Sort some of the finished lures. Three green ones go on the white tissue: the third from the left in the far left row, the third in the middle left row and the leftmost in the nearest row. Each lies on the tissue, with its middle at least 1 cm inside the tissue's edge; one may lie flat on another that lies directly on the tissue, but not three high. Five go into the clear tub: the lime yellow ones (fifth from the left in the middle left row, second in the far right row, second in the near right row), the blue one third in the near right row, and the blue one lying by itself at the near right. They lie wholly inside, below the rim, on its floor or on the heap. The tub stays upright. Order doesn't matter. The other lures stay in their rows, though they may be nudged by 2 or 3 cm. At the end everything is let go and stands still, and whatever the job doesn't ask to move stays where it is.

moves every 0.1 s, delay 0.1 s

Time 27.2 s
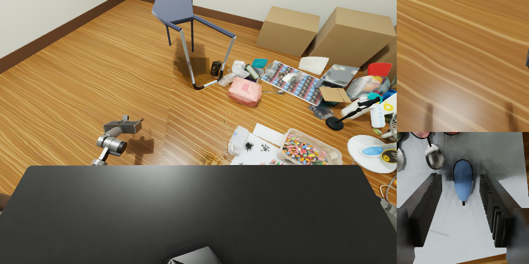C563 R644704248500600500565500424026e602618192 L399681366500565576600501499092e395632236 E500561

R500508500500498500500
R500508500
R500507500
R500504500
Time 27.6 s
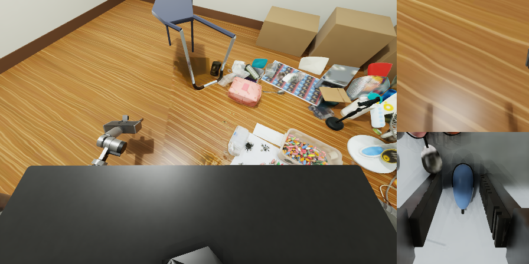C563 R645707248500600501567500426025e602618193 L399681366500565576600501499092e395632236 E500561

hold
hold
hold
R500500500500500500482
R500500500500500500482
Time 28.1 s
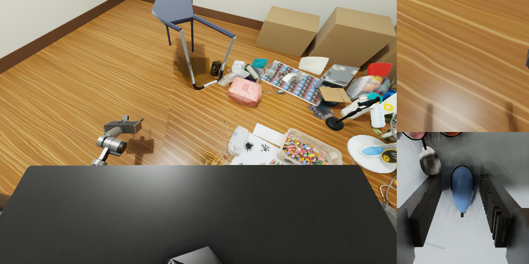C563 R645708248500600501567500426016e602619193 L399681366500565576600501499092e395632236 E500561

R500500500500500500491
hold
hold
hold
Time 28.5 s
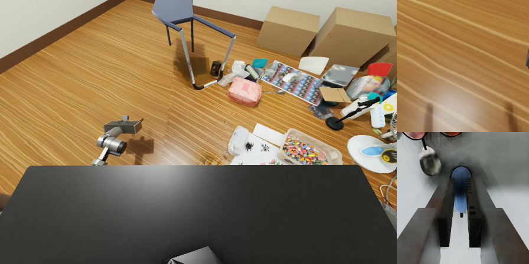C563 R645708248500600501567500426008e602618193 L399681366500565576600501499092e395632236 E500561

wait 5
R500495500
R500489500
R503477506
R506468510
R513464523500498500500
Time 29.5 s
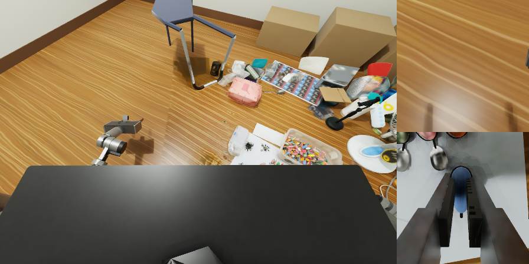C563 R645699250500600500567500426008e607618195 L399681366500565576600501499092e395632236 E500561

R519463535500496500500
R522461541500496499500
R522461541500497499500
R525468546500496499500
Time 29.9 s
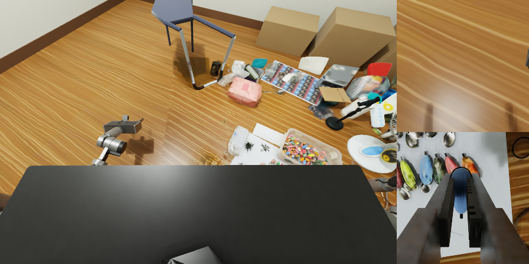C563 R653684264500600500570500429008e619620205 L399681366500565576600501499092e395632236 E500561

R527476549500496500500
R528488552501496500500
R528497555501496499500
R525503548500497499500
